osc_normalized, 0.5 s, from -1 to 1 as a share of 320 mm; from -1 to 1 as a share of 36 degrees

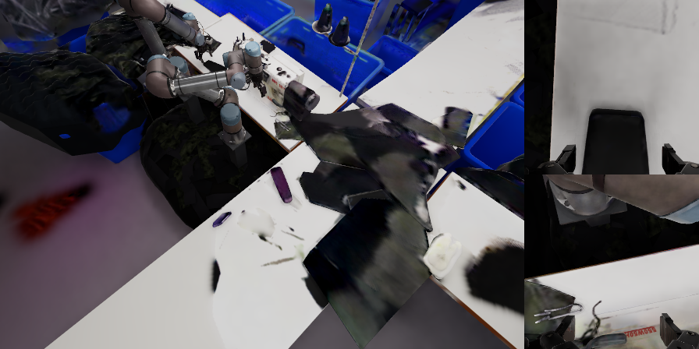R 237 -259 224, 10 -3 -99, 20 98 -1, 87. L 281 389 41, 6 -32 -95, 99 17 0, 87. Camera -502 -1123 1360, 30 34 -89, 74 -67 -1

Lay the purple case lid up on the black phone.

[0.000, 0.000, 0.000, 0.000, 0.000, 0.000, -1.00, 0.114, 0.240, 0.211, -0.146, 0.028, -0.018, -1.00]
